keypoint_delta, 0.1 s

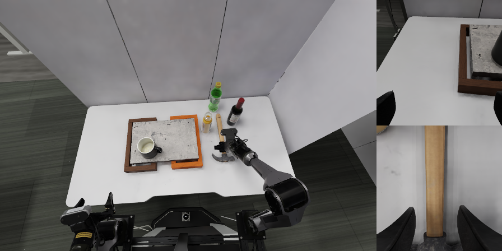R 192 861 297, -2 93 37, 100 0 5, 41. L -358 690 26, -19 53 83, 98 4 20, 99. Camera 928, -1 90 44, 100 1 0

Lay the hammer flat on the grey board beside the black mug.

R500502501504499501495499501
